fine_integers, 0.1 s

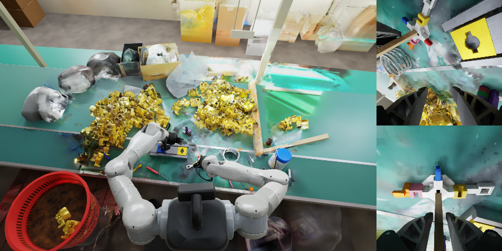R 408 -75 79, 50 13 -86, -26 97 0, 21. L 518 34 133, 8 -70 -71, 58 62 -54, 33. Camera -119 31 1310, 54 -2 -84, -5 -100 -1
40819,-7510,7918,-3432,25813,907,2066,51811,3373,13299,7648,25483,-9995,3252

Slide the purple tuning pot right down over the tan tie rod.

39707,-7693,10171,-3439,25797,933,2044,50278,3156,14325,4225,27059,-11587,3282
